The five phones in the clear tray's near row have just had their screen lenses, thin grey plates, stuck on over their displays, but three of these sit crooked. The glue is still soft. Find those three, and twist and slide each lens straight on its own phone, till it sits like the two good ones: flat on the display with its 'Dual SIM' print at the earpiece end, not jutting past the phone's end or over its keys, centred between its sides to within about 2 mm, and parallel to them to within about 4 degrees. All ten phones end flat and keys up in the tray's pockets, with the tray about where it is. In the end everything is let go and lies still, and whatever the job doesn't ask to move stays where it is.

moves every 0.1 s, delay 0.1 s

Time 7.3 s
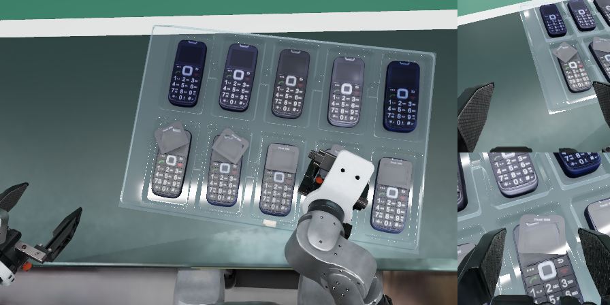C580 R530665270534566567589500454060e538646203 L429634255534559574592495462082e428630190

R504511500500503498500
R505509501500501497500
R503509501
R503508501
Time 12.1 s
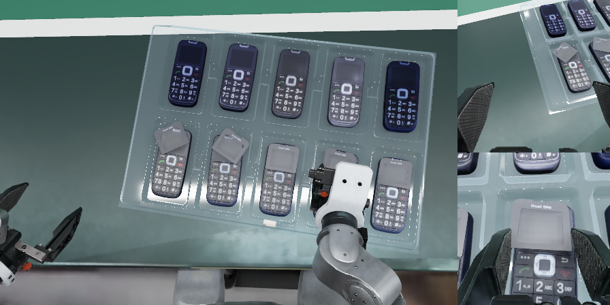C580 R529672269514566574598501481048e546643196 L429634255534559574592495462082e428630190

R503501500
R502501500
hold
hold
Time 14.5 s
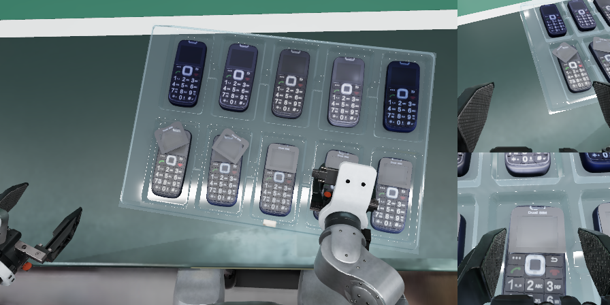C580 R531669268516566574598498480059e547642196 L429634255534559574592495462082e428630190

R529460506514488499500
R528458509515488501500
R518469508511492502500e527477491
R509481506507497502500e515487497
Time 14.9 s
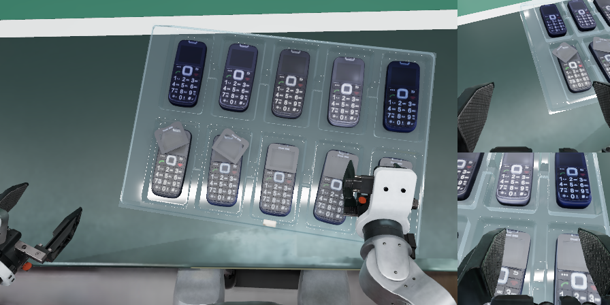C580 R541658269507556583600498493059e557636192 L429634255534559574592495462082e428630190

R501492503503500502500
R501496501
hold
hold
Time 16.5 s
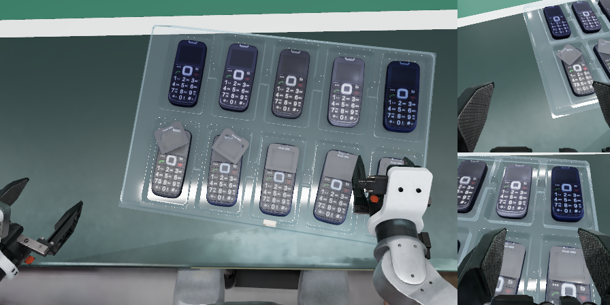C580 R542654271505552585600500494059e561633192 L428635258531558575593496464082e429631191

L502509514503497500500e503505504
L502508516503497500500e503506505
L502509518503496499500e503506506
L503510520504495499500e503507507
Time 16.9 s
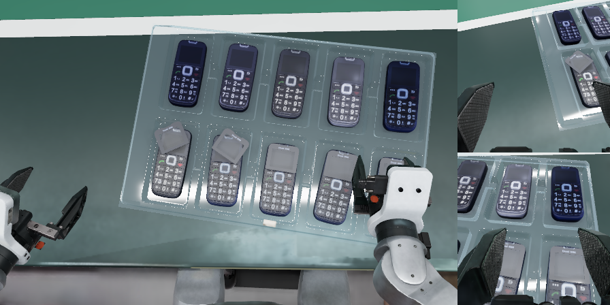C580 R542654271505552585600500494059e561633192 L428638263527555579595498469082e430633192

L505511520504494499500e504507506
L506510521504494499500e505508507
L508510522504494499500e504508508
L509510522504494498500e505508509
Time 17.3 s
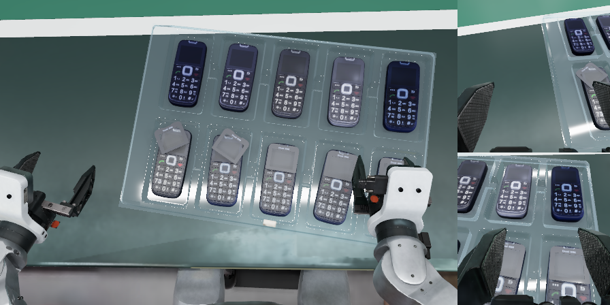C580 R542654271505552585600500494059e561633192 L429642270521552583597499477082e431635194

L510510522504493498500e506508509
L511509522504493497500e506508509
L513509521504492497500e506508509
L515509520503492496500e507508510
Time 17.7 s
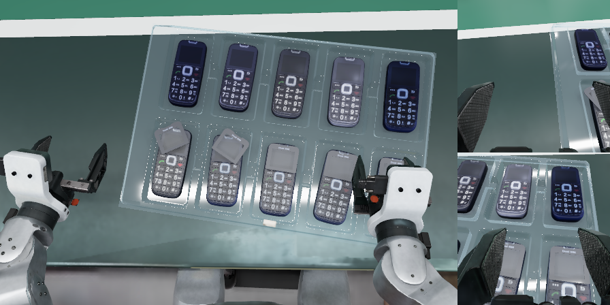C580 R542654271505552585600500494059e561633192 L431645277513548587599498487082e433638198

L517509519503492496500e507508510
L517509518502492496500e507508511
L519509516501491496500e507507511
L520508515501491496500e508507512
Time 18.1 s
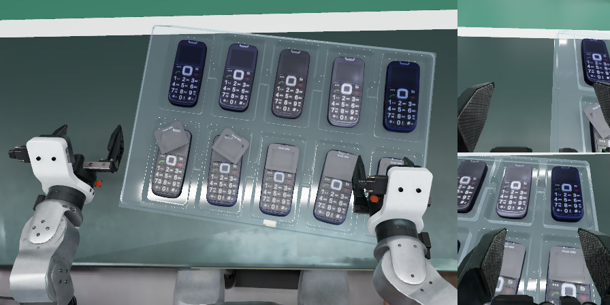C580 R542654271505552585600500494059e561633192 L434649283503546589600495499082e436641201

L521509512500491496500e508507511
L522509510499492496500e508507511
L523508508498492496500e508506512
L523508506497492496500e508506512
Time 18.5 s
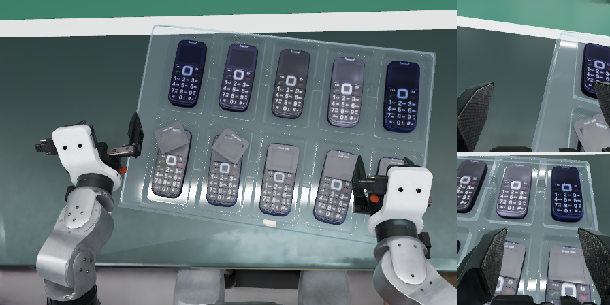C580 R542654271505552585600500494059e561633192 L440653287494547588599492511082e438643204

L524508503496493496500e509505511
L524509501496493496500e509505510
L524508499495494497500e509505510
L523507497495494498500e508504510
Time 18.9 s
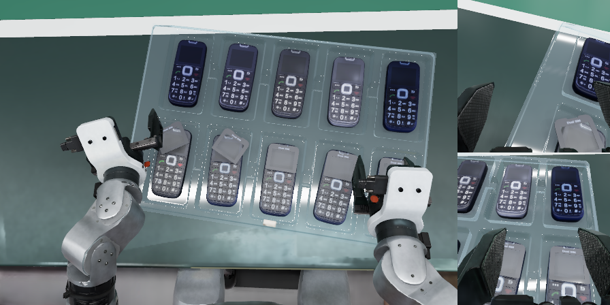C580 R542654271505552585600500494059e561633192 L445656287485552584597491523082e441645208

L523506496495495498500e508504510
L523506495494496499500e508503509
L522505494494497499500e508503510
L521504493494497499500e507502509
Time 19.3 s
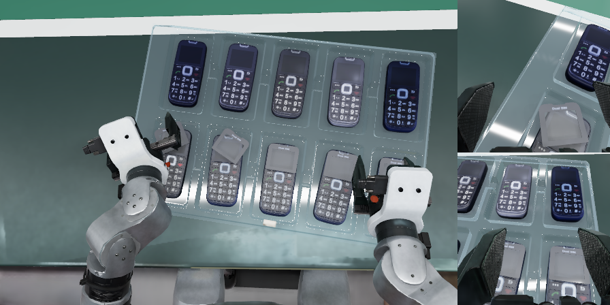C580 R542654271505552585600500494059e561633192 L451659286478558578595493532082e444646211

L519504492495497500500e507502507
L518503493495498500500e506502507
L517502493495499500500e506502507
L516500494496500500500e505501506
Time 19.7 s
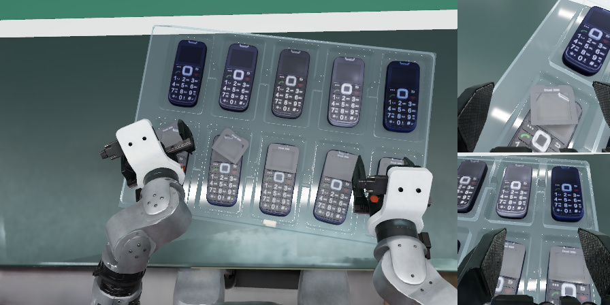C580 R542654271505552585600500494059e561633192 L455661283473564572593497537082e446646213

L515500494497500500500e505501505
L513499495498501500500e504501504
L511499497e504501504
L509498499500501499500e503501503
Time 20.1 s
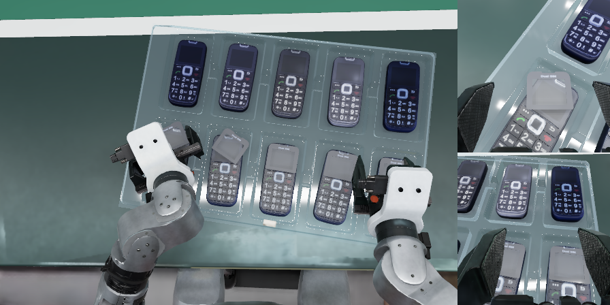C580 R542654271505552585600500494059e561633192 L457663280470567568592501539082e447647214

L508497501e502500503
L507496501
L507496502
L507496502
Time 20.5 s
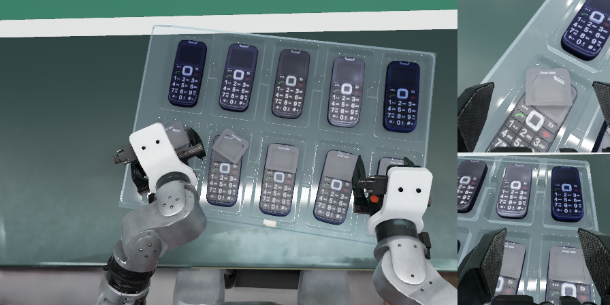C580 R542654271505552585600500494059e561633192 L458663280470567568592501540082e447647215

L506497502
L504498501
L502498501
hold
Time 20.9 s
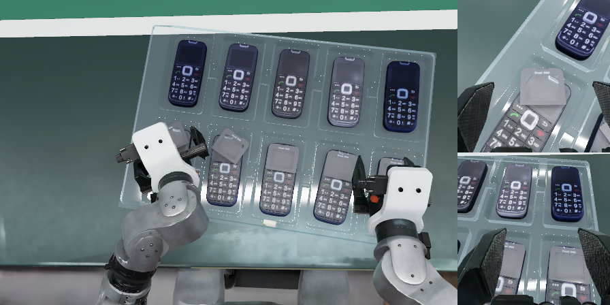C580 R542654271505552585600500494059e561633192 L459662280471567568592500539082e447647215

hold
hold
hold
L500504500500500500476
L499508500500500500476
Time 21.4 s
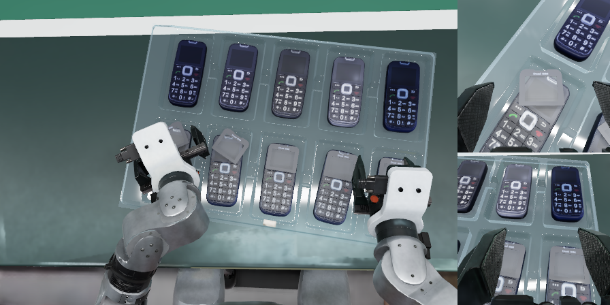C580 R542654271505552585600500494059e561633192 L459662280472567569592500538077e447647215

L498511500499499501486
L496512501
L496511501e509503493
L497511500e510503492
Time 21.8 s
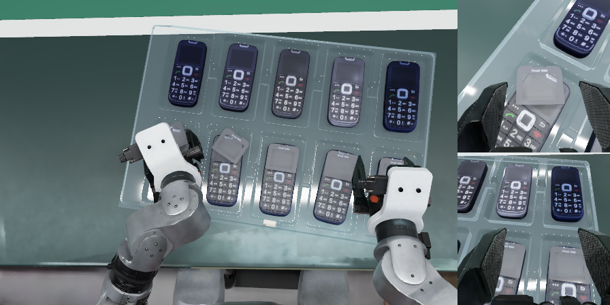C580 R542654271505552585600500494059e561633192 L460665281472567569592499538059e448647214

L496509500500498501500
L493508501500498503500
L495506500
L497506500
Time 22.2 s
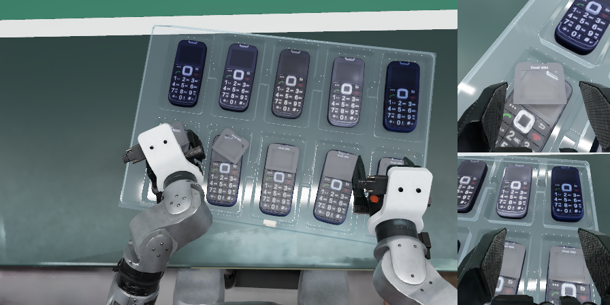C580 R542654271505552585600500494059e561633192 L460667281471567568592499539059e450648212

L498506499
L497507500
L497507499
L497507500e505501495
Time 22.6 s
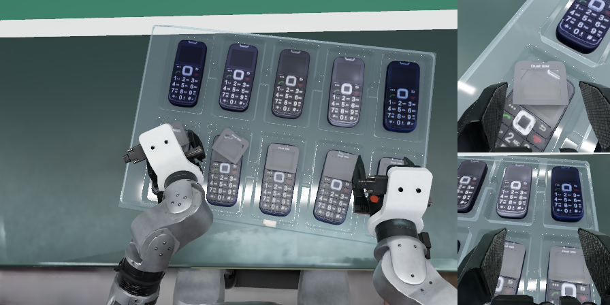C580 R542654271505552585600500494059e561633192 L459669281471567568592499540059e450648212

L497506500e505501495
L496506500
L494505499
L496506499
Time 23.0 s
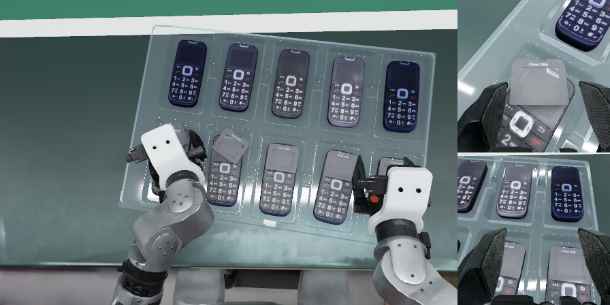C580 R542654271505552585600500494059e561633192 L460670281471567568592499539059e452648211

L496506499
L497506499
L498506499
L498505499
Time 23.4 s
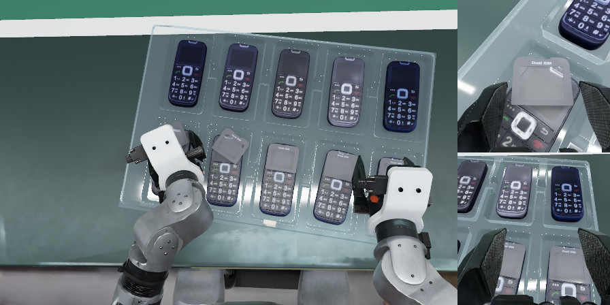C580 R542654271505552585600500494059e561633192 L459672281471567568592499540059e451648211

L497504499
L497502498
L497502498
L498502499
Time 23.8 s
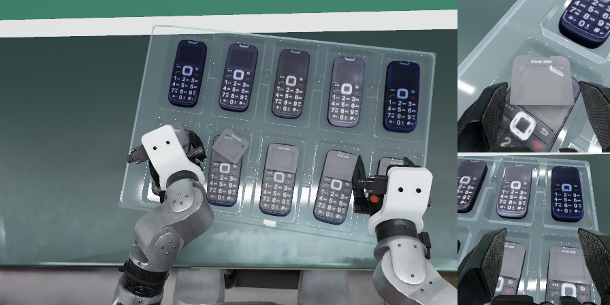C580 R542654271505552585600500494059e561633192 L459672281471567568592499540059e451648211

L498501499
L498501499
hold
hold
hold
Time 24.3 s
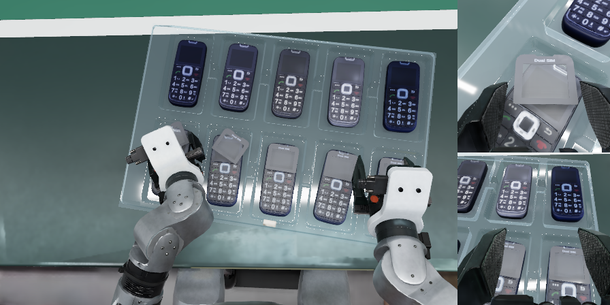C580 R542654271505552585600500494059e561633192 L459673281470567568592500540059e451648210

hold
L500500500500500500484
L500500500500500500484
L500500500500500500491
hold
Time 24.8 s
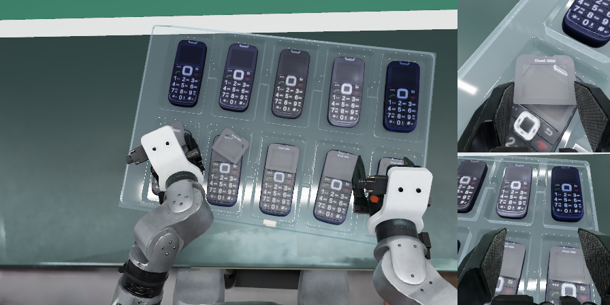C580 R542654271505552585600500494059e561633192 L458672281470567568592500540047e451648210

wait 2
L500498500500500499506
L500495500
L501495500
L500496500
L500497501
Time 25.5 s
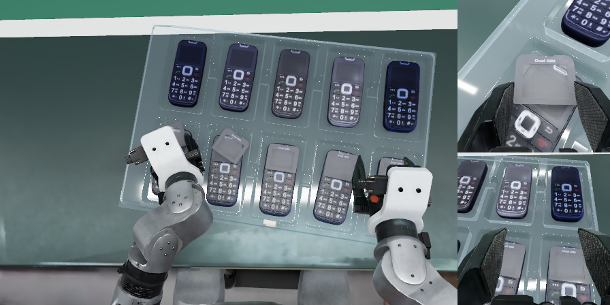C580 R542654271505552585600500494059e561633192 L459672281470567568592501540047e451648210

L500498501
L500498501
L500498501
L500498501
hold
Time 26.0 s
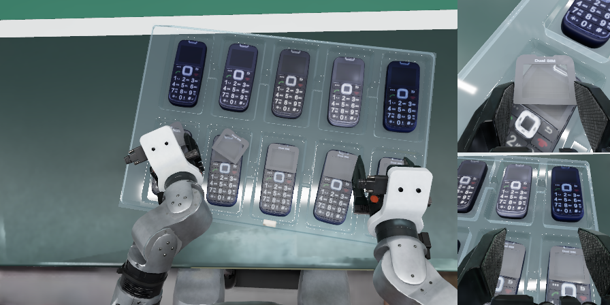C580 R542654271505552585600500494059e561633192 L459672281471567568592500540047e451648210

hold
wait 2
L501500500500508500500
L502500499500516500500
L502500498500522500500
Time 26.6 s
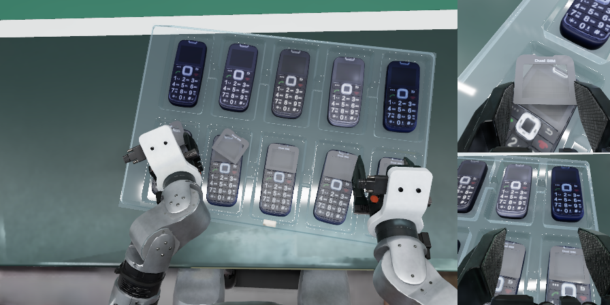C580 R542654271505552585600500494059e561633192 L458671281473567569593500536047e449647210

L504501497500523499500
L503501497500523499500
L503501496500523499500
L502501497499522499500
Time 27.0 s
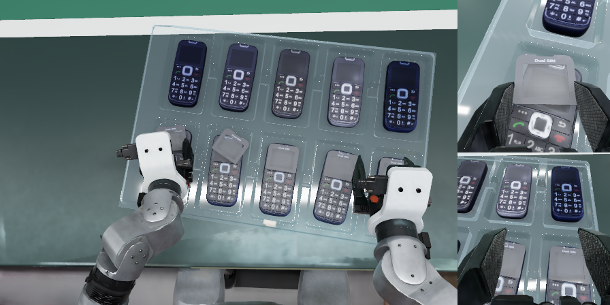C580 R542654271505552585600500494059e561633192 L459671280493567574600501508047e439643208

L502501497499522499500
L501501499500514499500
L498503499500506499500
L496502501
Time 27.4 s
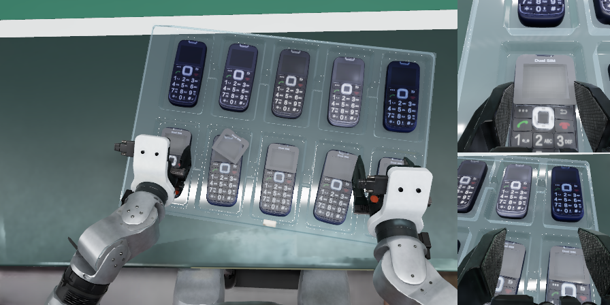C580 R542654271505552585600500494059e561633192 L461671279512567573599499485047e431638208

L495502501
L494501501
L494502501
L495501501
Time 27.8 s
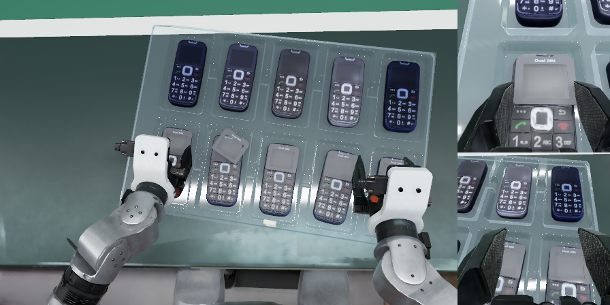C580 R542654271505552585600500494059e561633192 L461672279513567573599498485047e431638208

L496500501
L498500500
hold
hold
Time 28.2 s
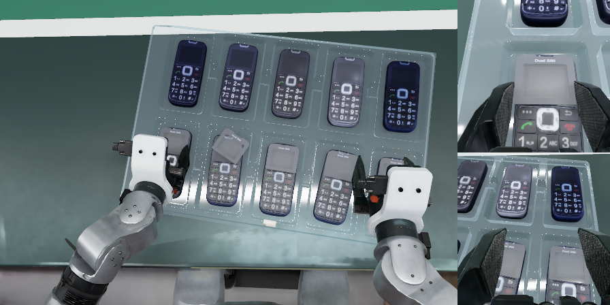C580 R542654271505552585600500494059e561633192 L460672279512567573599499485047e431638208

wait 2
L500498500
L500496500
L501497500
L504498500
L505499500
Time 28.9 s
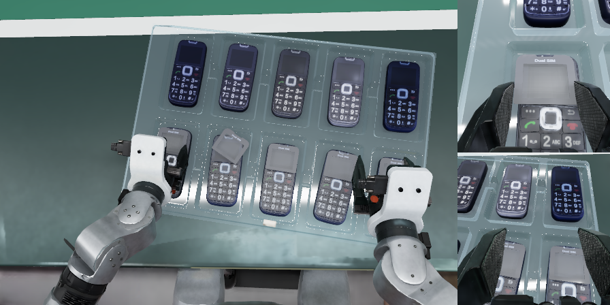C580 R542654271505552585600500494059e561633192 L459672279511567573599500486047e431638207

L505501500
L505501499
L504501499
L503500500
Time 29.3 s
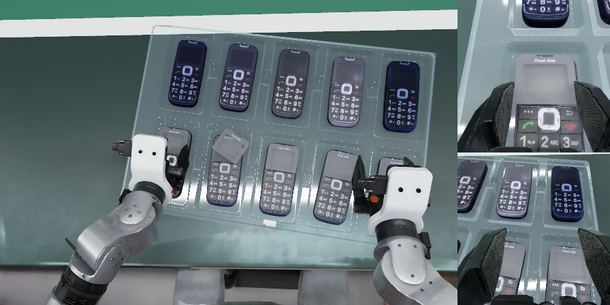C580 R542654271505552585600500494059e561633192 L459672279511567573599500486047e431638208

L503500500
L503500499
L503500499
L503500500
L502500500
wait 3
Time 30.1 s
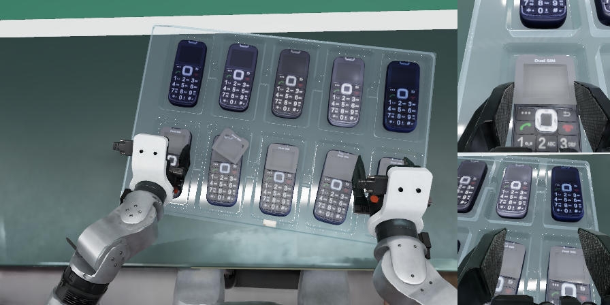C580 R542654271505552585600500494059e561633192 L460672279511567573599499485047e431638208

L501500499500501500514
L500500499500501500513
L500500500500500500509
hold
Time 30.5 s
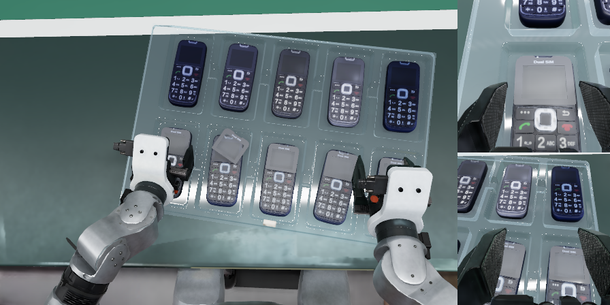C580 R542654271505552585600500494059e561633192 L460672279512567573599499485059e431638208

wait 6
L504495500500502500500
L507490499500504500500
L510487498500506500500
L506489498500505501500
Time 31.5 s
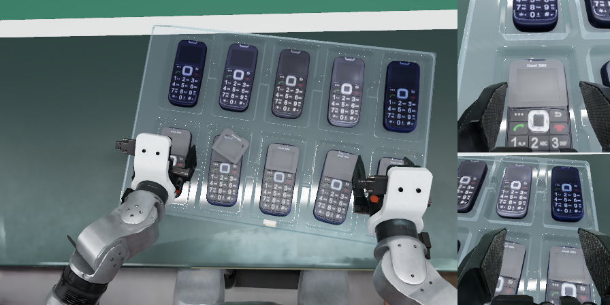C580 R542654271505552585600500494059e561633192 L462670279514567573598499482059e431638209

L509492498500506500500
L512495498499508500500
L515496498500510500500
L518497496499511500500
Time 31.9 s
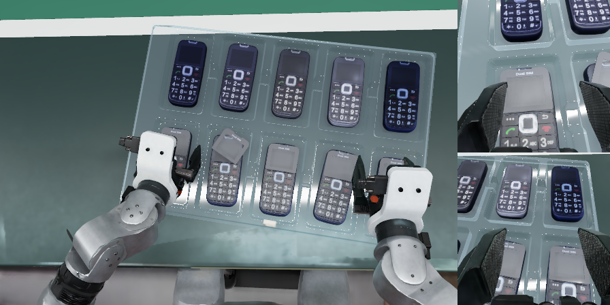C580 R542654270505552585600500494059e561633192 L465666279519566572597499475059e430637211

L513499496499508501500
L512500497499507501500
L512502497499508501500
L513502497499508500500
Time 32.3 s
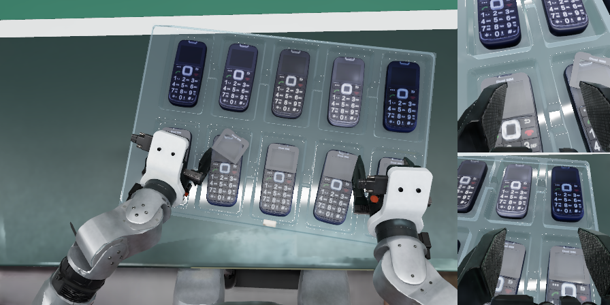C580 R542654270505552585600500494059e561633192 L470666278526566570594499466059e430637213

L511502497499507501500
L509503498500506501500
L508502499500506501500
L505502499500505501500
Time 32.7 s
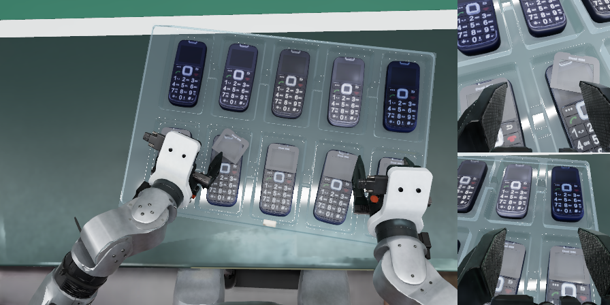C580 R542654270505552585600500494059e561633192 L475666277533567567591498458059e430637215

L504502500500504502500
L504503500500503502500
L504503500500503501500
L504504499499503501500
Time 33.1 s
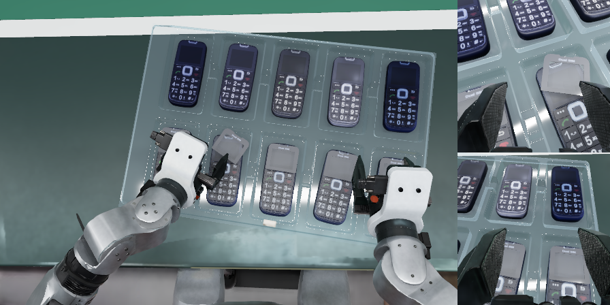C580 R542654270505552585600500494059e561633192 L478666277536566566588499453059e430637216

L503503500500503501500
L503502501500503501500
L502503500
L502502501500502501500
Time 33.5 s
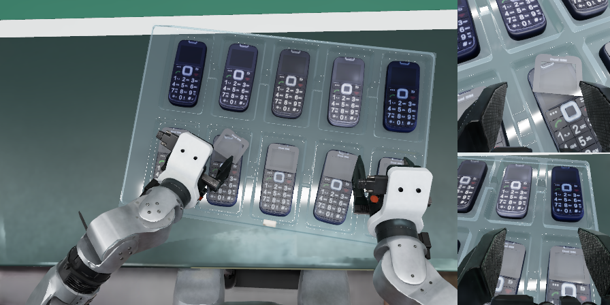C580 R542654270505552585600500494059e561633192 L479666277539567564586498450059e430637217

L502503500500503501500
L503502501500503501500
L503502501
L502502501500502501500
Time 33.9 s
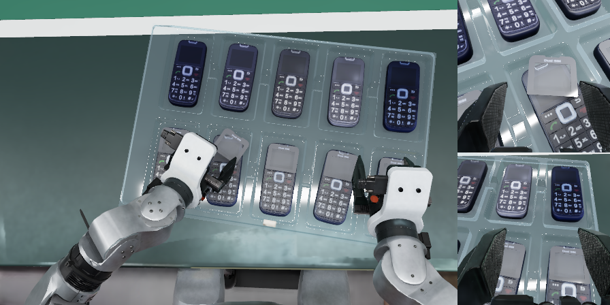C580 R542654270505552585600500494059e561633192 L481666276541567562585498447059e430637218

L503503500500503501500
L502503500500503501500
L501502501
L499501501
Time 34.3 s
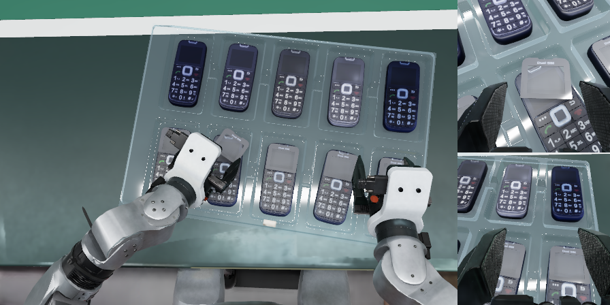C580 R542654270505552585600500494059e561633192 L483667276543567561583498444059e430637219

L497501502
L498501502
L498501502
L497501502
L498501501
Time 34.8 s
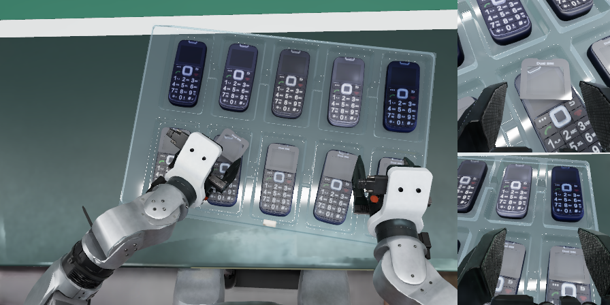C580 R542654270505552585600500494059e561633192 L483667276543567561583498444059e430637219

hold
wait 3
L501502500
L502504501
L503505501
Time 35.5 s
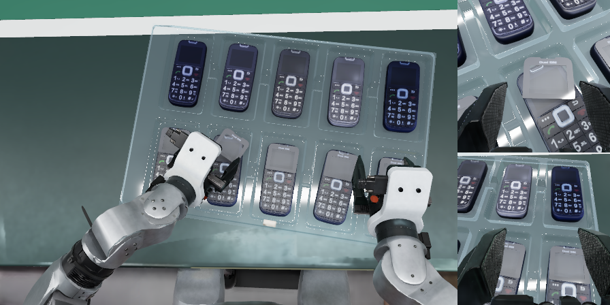C580 R542654270505552585600500494059e561633192 L482667276542567561583499444059e430637219

L504505501
L504504501
L504504501500501500500
L504503501
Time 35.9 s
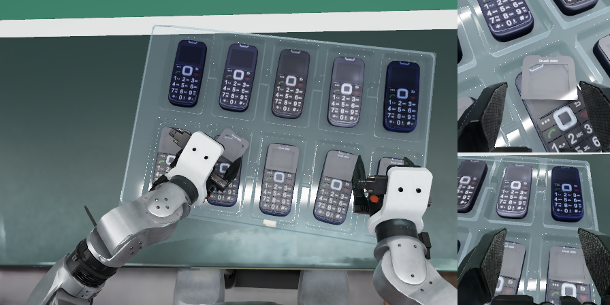C580 R542654270505552585600500494059e561633192 L483669277542567561583499444059e431637219

L504504501
L504504500
L504504501
L504502501
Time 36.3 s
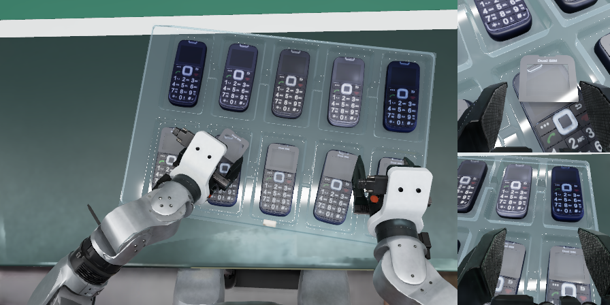C580 R542654270505552585600500494059e561633192 L484671277542568561583500444059e432638220

L503502500
L502503499
L502503499
L502504499
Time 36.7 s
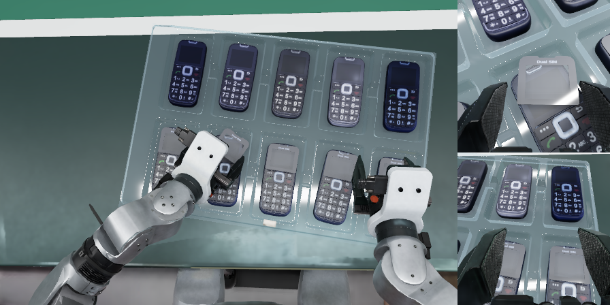C580 R542654270505552585600500494059e561633192 L484672278542567561582500443059e432638220

L502503499
L502502499
L502501499
L502500498
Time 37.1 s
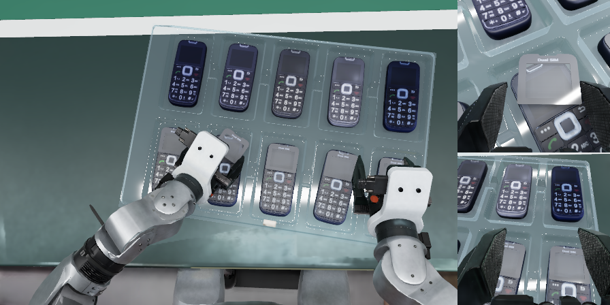C580 R542654270505552585600500494059e561633192 L484672278542567561582500443059e432638219

L502500498
hold
hold
hold
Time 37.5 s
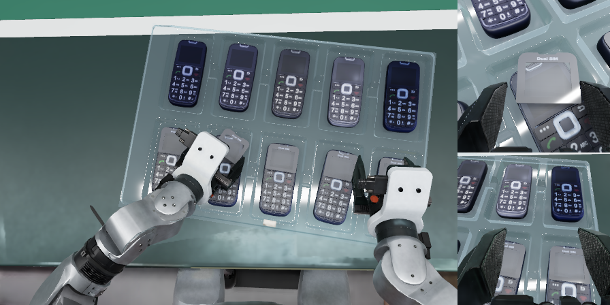C580 R542654270505552585600500494059e561633192 L484673277542567561582499443060e432638219

hold
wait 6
L500500500500501500484
L500500500500501500484
L500500500500500500490
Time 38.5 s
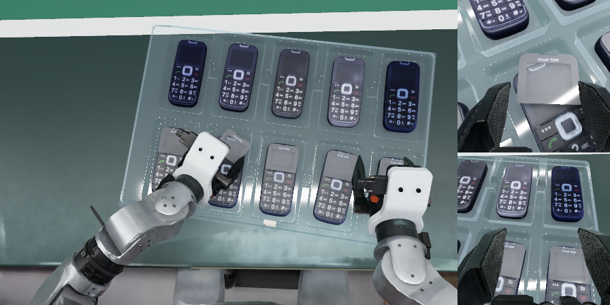C580 R542654270505552585600500494059e561633192 L485672277543567560582499443051e432638219

hold
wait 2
L499498501500500500506
L499495501
L499495501
